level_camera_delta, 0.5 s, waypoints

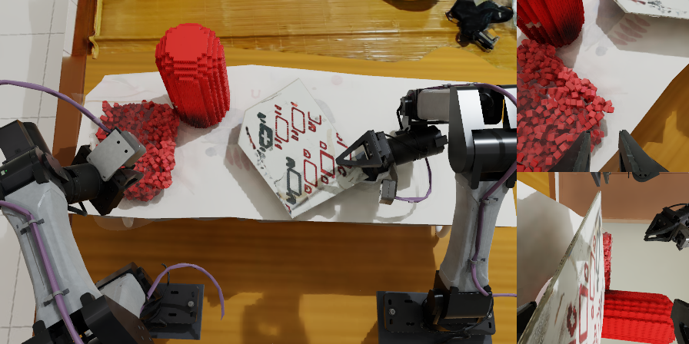R 155 856 309, -96 13 -25, -12 -99 -5, 89. L -228 760 266, 48 77 42, 67 -1 -75, 19. Camera 933, -1 94 33, 100 1 0

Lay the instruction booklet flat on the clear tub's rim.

R500487501503497499501 L500500500500500500500
